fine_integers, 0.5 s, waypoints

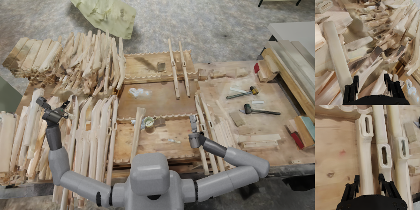R 388 -325 108, 52 -33 -79, -1 -93 37, 41. L 556 576 277, 74 22 -64, 62 -59 51, 54. Camera -95 -15 1206, 56 -3 -83, -5 -100 0
38779,-32509,10777,26631,1281,7455,4058,55607,57610,27697,23467,13089,12270,5409

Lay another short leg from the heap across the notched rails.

38778,-32506,10776,26628,1272,7451,4142,57175,65573,20440,28045,16561,9229,5972
